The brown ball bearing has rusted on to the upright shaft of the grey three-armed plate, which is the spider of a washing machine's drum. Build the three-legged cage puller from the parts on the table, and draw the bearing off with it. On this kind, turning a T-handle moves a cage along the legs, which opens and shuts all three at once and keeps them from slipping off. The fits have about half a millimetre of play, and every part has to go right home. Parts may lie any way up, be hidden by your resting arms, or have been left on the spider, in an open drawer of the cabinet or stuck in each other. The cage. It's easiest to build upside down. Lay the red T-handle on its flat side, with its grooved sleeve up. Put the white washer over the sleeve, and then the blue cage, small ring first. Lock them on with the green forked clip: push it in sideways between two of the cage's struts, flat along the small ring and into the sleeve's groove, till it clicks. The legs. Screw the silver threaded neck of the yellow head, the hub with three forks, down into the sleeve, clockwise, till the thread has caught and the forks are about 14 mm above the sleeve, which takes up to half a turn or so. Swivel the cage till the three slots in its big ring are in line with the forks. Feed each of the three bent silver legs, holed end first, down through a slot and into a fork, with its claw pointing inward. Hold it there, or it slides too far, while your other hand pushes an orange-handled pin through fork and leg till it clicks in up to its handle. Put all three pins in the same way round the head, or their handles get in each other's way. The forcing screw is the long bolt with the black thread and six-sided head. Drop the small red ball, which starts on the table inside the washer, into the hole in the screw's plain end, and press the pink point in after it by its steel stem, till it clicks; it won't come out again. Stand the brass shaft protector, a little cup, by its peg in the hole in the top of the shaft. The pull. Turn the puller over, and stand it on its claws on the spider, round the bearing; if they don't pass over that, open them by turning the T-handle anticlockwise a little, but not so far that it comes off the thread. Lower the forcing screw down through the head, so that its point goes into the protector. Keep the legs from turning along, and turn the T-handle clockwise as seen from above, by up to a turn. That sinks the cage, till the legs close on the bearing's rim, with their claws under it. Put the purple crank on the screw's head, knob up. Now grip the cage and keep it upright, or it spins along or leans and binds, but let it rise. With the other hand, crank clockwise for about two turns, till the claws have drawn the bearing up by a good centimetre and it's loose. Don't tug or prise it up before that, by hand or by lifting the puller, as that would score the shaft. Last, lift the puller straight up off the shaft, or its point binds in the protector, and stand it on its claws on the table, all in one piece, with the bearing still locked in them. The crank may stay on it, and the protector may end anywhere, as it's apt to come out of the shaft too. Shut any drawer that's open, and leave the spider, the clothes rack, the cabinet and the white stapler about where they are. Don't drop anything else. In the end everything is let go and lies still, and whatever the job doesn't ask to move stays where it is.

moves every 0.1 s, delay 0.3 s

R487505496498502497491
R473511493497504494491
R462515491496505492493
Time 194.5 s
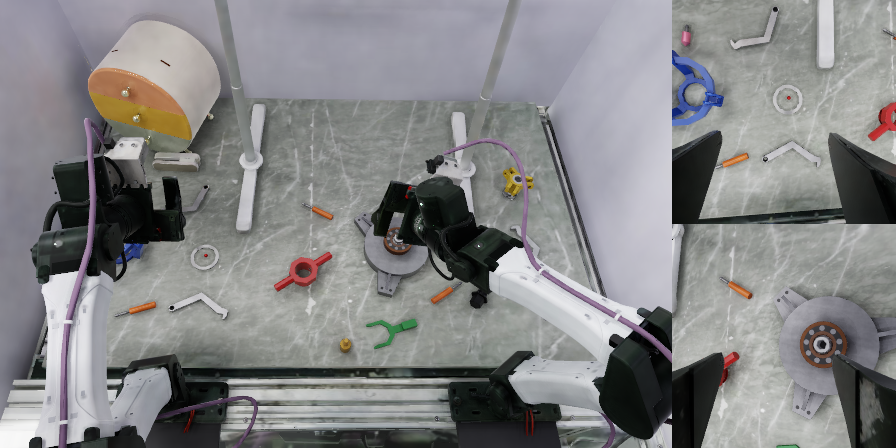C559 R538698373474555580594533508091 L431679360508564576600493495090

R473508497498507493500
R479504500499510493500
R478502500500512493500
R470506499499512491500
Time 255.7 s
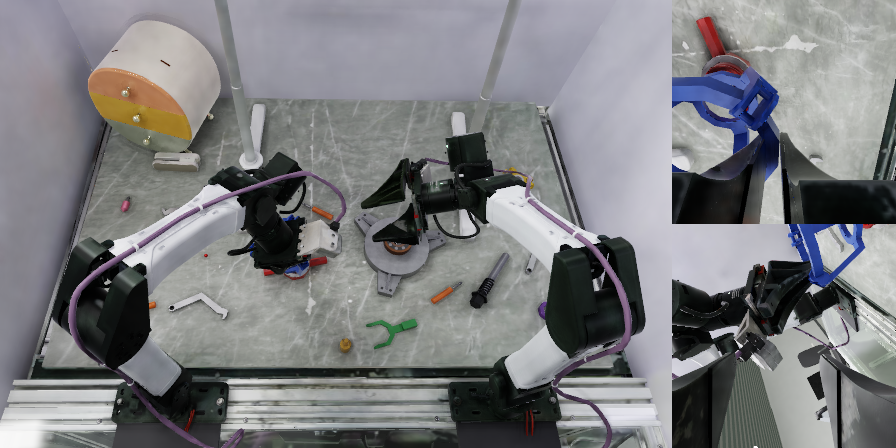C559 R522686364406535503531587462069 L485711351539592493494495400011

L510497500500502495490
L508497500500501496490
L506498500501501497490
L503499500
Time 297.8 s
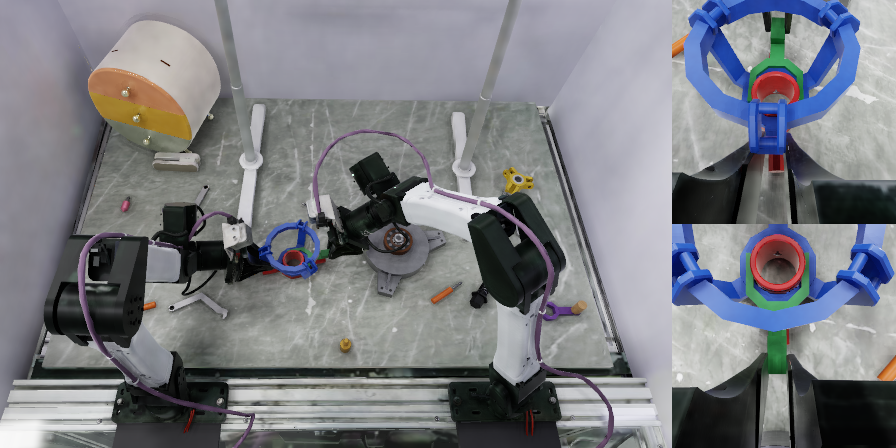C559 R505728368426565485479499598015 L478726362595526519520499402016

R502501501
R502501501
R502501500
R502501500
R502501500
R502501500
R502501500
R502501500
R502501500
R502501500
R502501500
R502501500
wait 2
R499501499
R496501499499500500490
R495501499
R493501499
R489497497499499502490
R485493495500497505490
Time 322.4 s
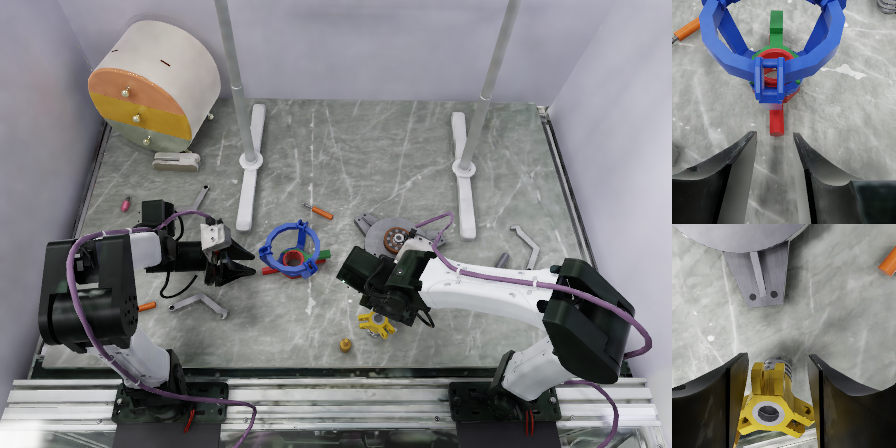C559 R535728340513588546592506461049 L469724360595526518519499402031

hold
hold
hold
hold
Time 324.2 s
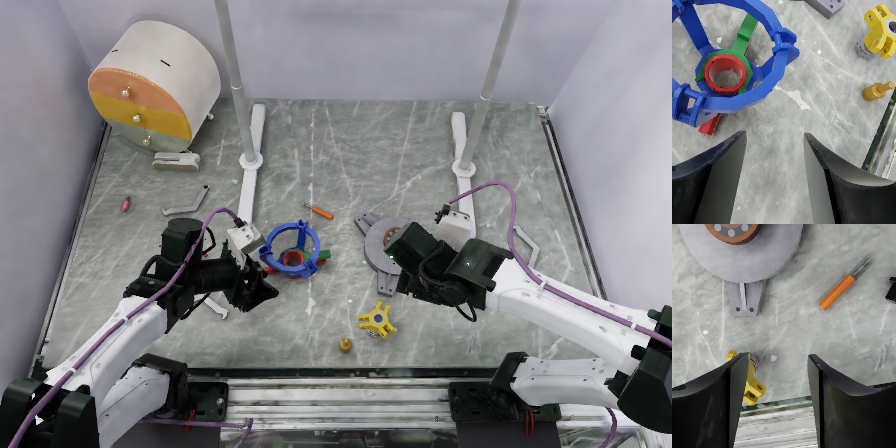C559 R550708343505582556597509479049 L480715346581546537551476418049

R531478500500474496500 L509491503488475506500
R525479500500474497500 L508490503490476505500
R524476501502473497500 L509493502489475506500
R522471503503471499500 L510495502488473507500
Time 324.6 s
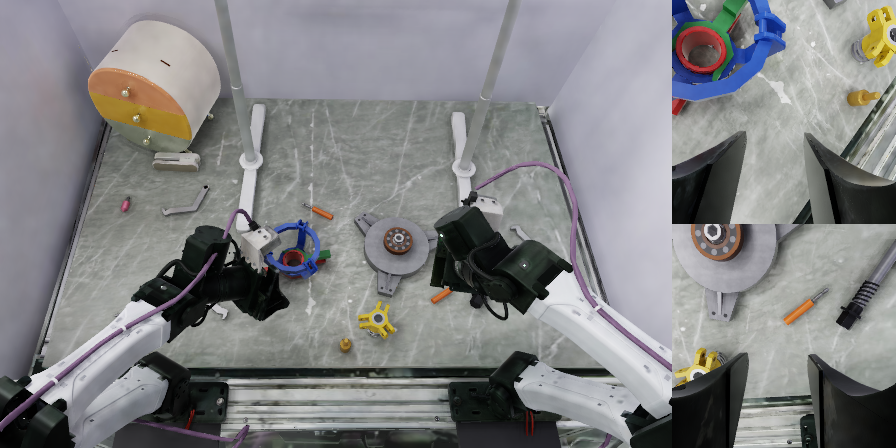C559 R562700345499580560600506493049 L484716341572558539564468430049

R515471505504474500500 L509495503490476506500
R515468506505472501500 L511494504490476505500
R515467506506470501500 L511493503490475505500
R514468506506473502500 L511494504492477505500
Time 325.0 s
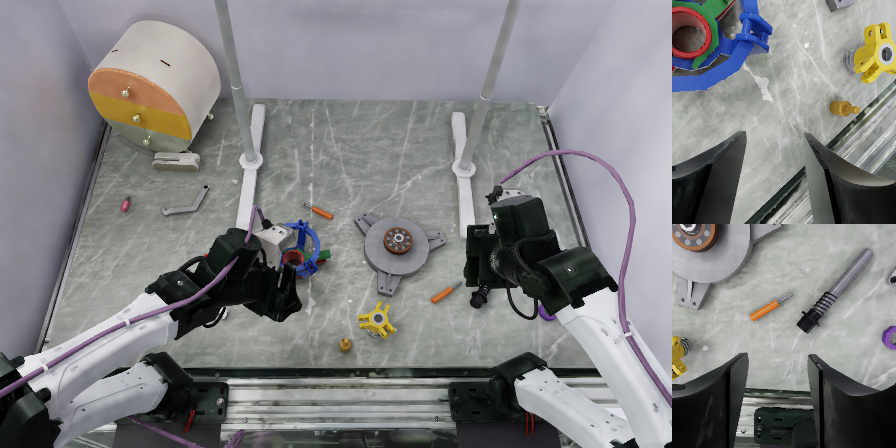C559 R575694345494580560600501508049 L489714337561567541576465445049

R504475506506477502500 L516493500491476505500
R490485504505480503500 L517494500489474506500
R485490503504484504500 L521493499487472507500
R488489504505489504500 L523493498486471507500
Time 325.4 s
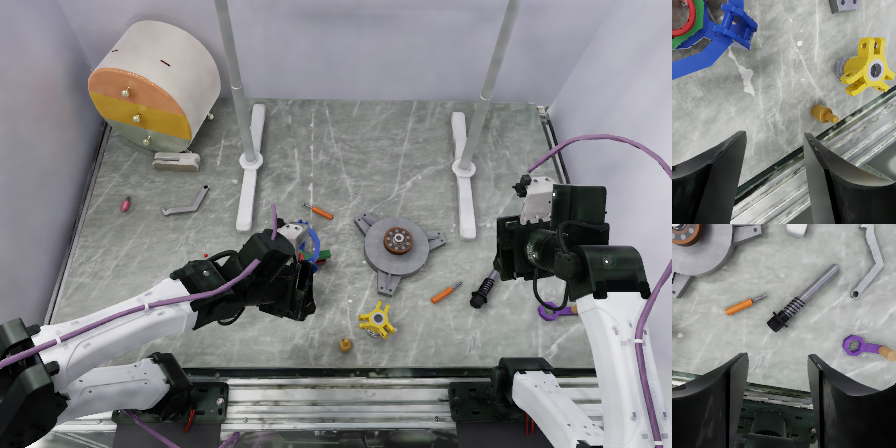C559 R585687346489579560598498521049 L494713335551576541585464462049

R490489505505492504500 L522495497486470508500
R491489505505494504500 L521496495486470509500
R493489505504496504500 L522497495486470509500
R495490505504497503500 L522498495485471510500
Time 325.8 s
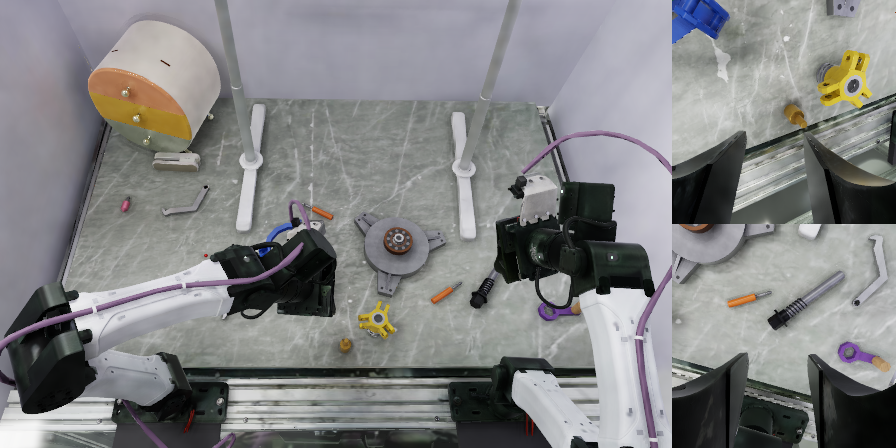C559 R583687346482579558595498532049 L503711332538585536593465485049

R497494504503499502500 L522499495485471510500
R498498502 L522499494485472510500
R500500502 L523501491484473510500
R500500502 L524501489483474511500
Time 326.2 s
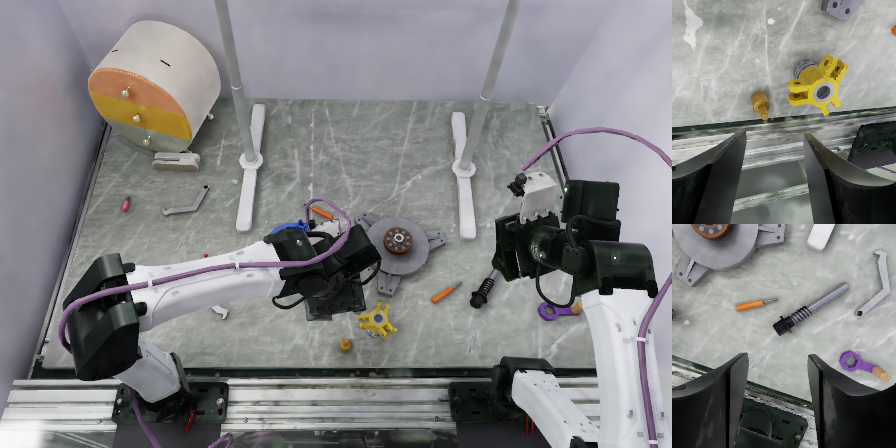C559 R581685346477577560593499536049 L514709330523593528595472513049

R501500502 L525502490484476511500
L522503491485478510500
L516504492487481510500
L504503493491486508500
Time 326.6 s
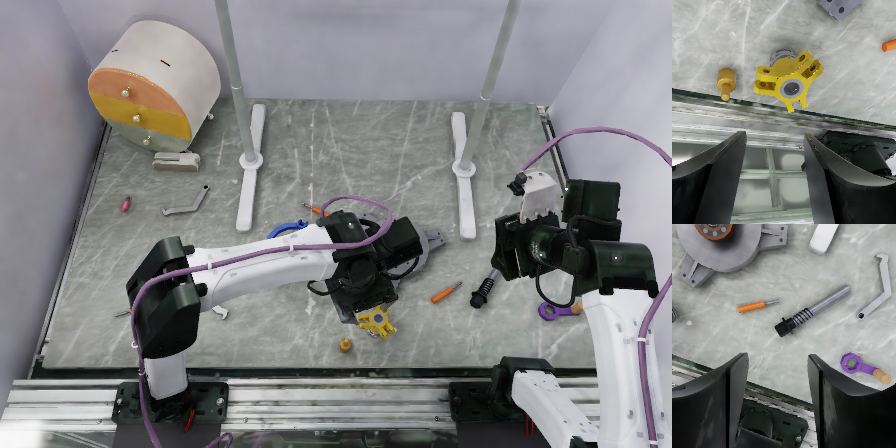C559 R581684346476576560593500537049 L525708328511598517591483538049

L500507495494490507500
L497511496497493506500
L500512499498495505500
L502514501499496505500
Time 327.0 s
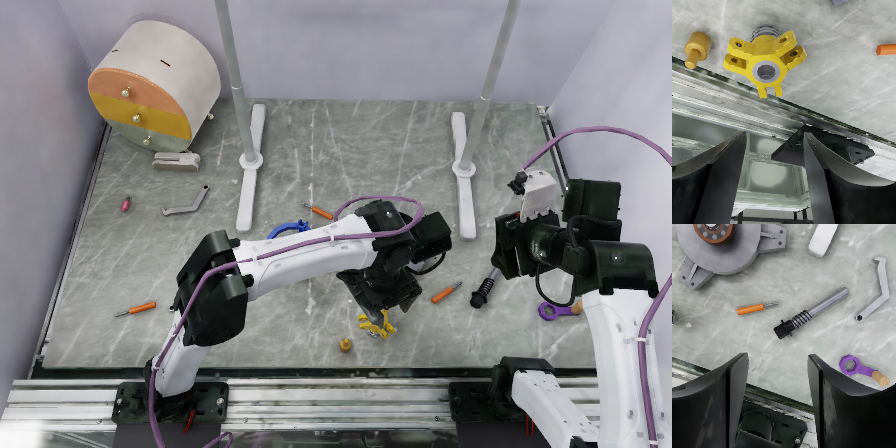C559 R581684347476576561593499537049 L532709327505600505584493554049

L503512502500496504500
L504510503500496504500
L503510503500497503500
L503509503500497503500
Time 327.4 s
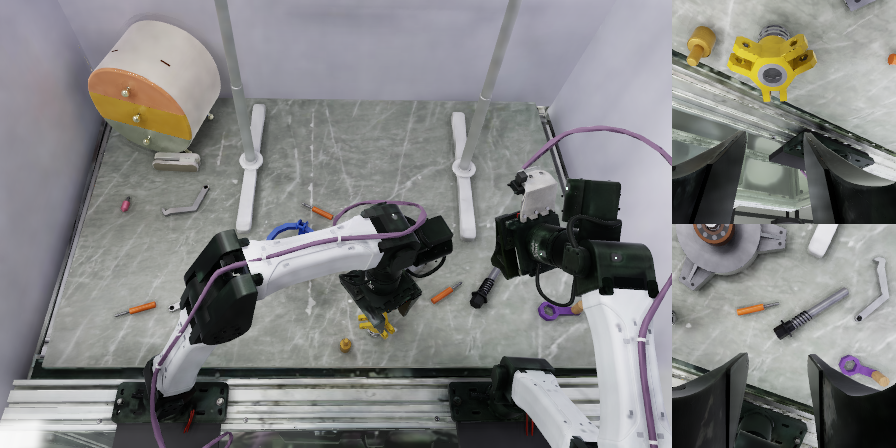C559 R581684347476576561593499537049 L533712326501600502582498557049

L500508502501498503500
L500506502501498503500
L499504503502498503500
L499503503502498502500
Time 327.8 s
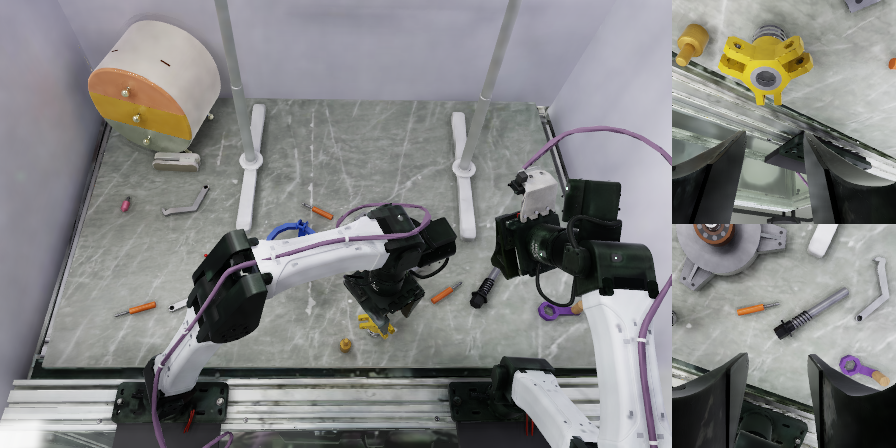C559 R581684347476576561593500537049 L534714326500600500581500559049

L498504503502498503500
L498504502502499503500
L498504502502499503500
L497503501
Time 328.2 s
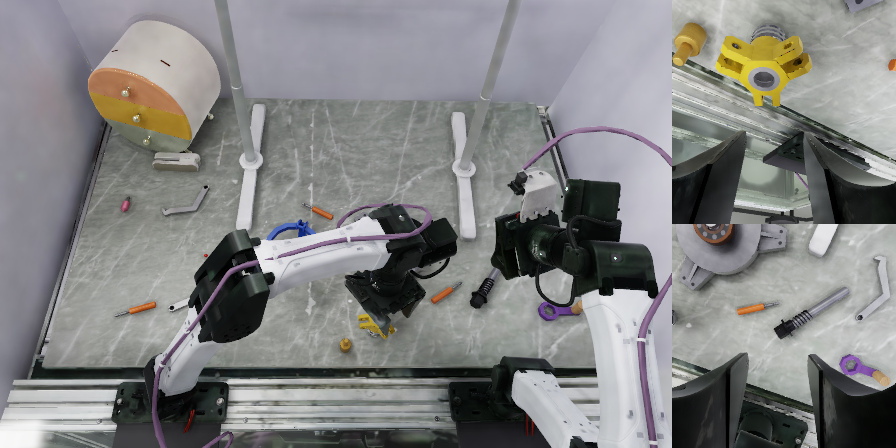C559 R581684347476576561593500537049 L535714326501600500580500559049

L497501501
L498500501
hold
hold
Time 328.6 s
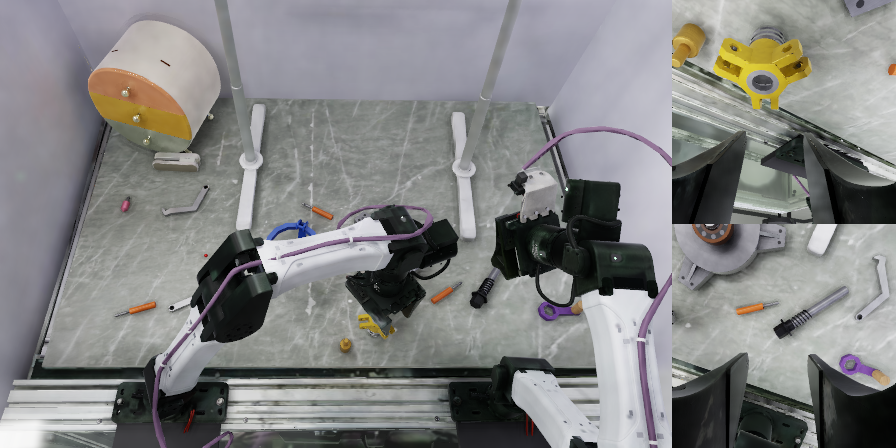C559 R581684347477576561593499536049 L535715327500600500580500560049

hold
hold
hold
L497507498
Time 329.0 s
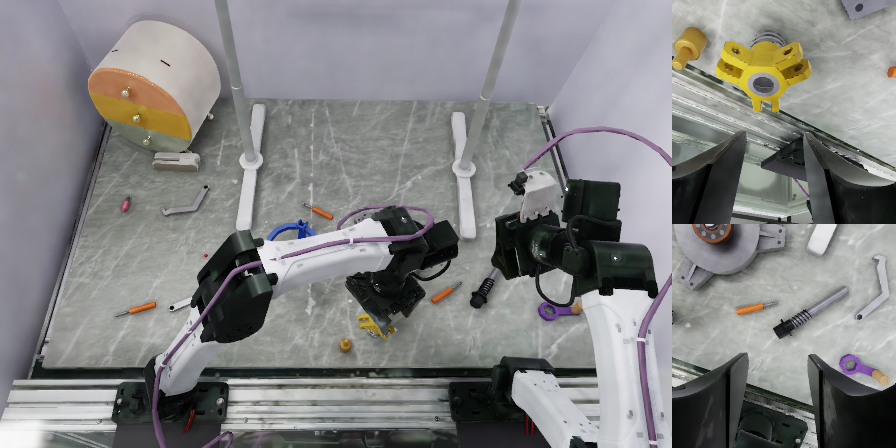C559 R581684347477576561593499536049 L535715327499600501580500560049

L495513496500499499500
L493515495
L496513497
L503505500501499495500
L505502501502499494500
L503502501501499495500
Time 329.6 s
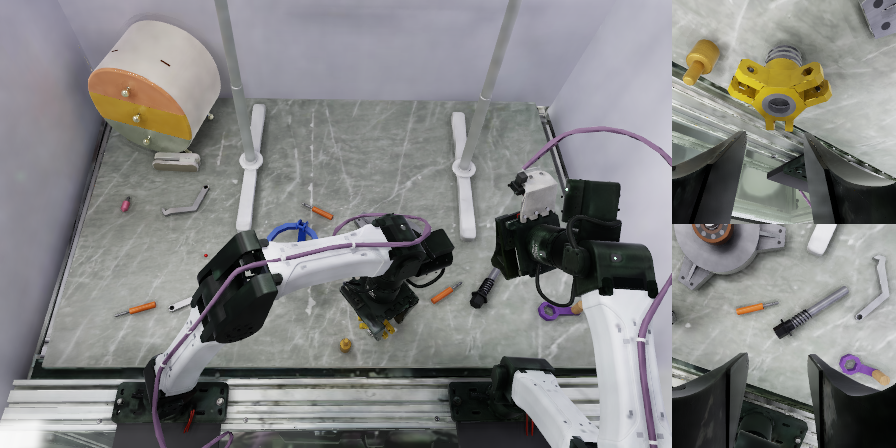C559 R581684347477576561593499536049 L532721325494600499579505561049

L503500501501500495500
L503499501501500495500
L502501500501500496500
L501501500501500496500
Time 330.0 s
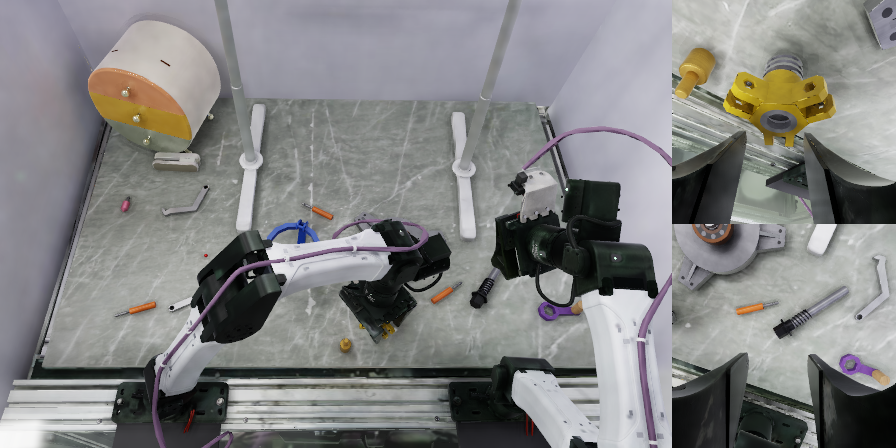C559 R581684347477576561593499536049 L532724325494600500579505561049

L501499500501500496500
L502497500501500496500
L502495500501500496484
L502494500501500496484
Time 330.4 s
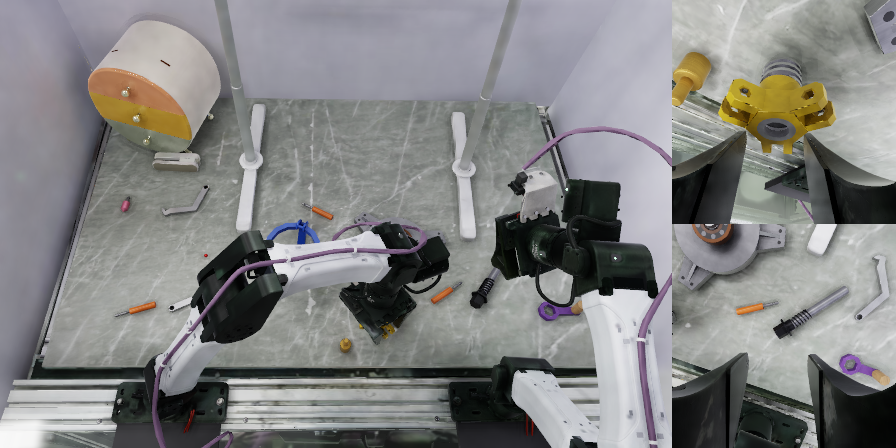C559 R581684347477576561593499536049 L532726325495600500579504561049

L501494500501500497489
L500494500
L500494499
L500495500
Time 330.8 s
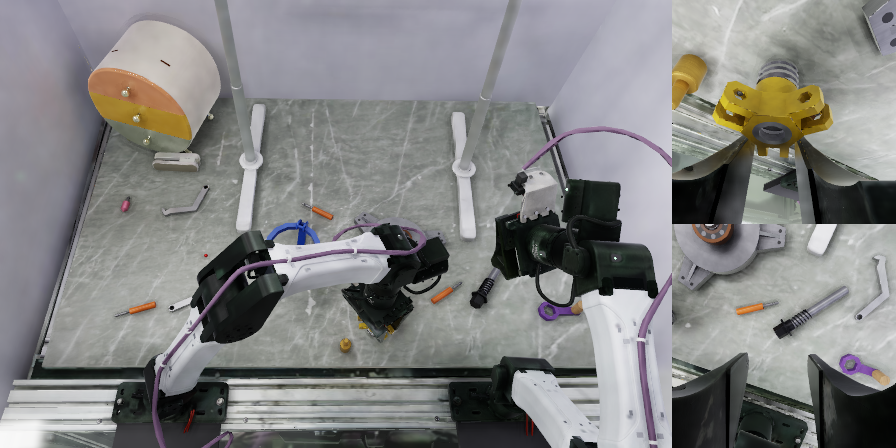C559 R581684347477576561593499536049 L532726326496600500579503561034

L501497500
hold
L500501500499500500466
L500501500499500500466
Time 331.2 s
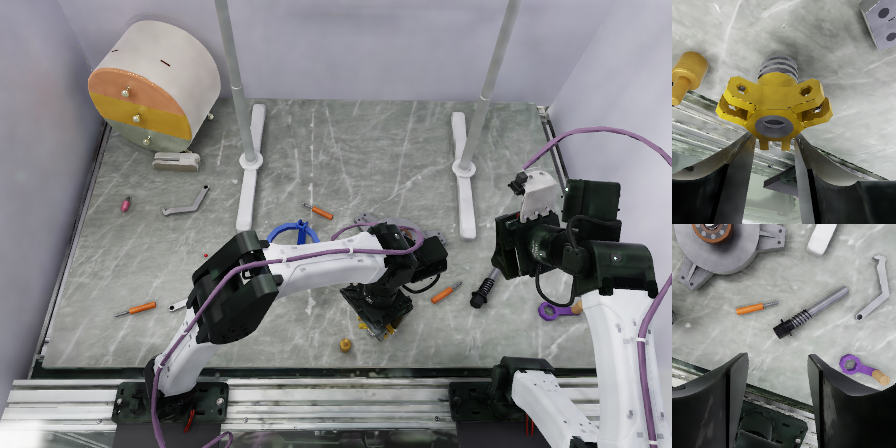C559 R581684347477576561593499536049 L532725326498600501579501561033

L499501500499500500477
L498501499499500501477
L499501499499500501477
hold
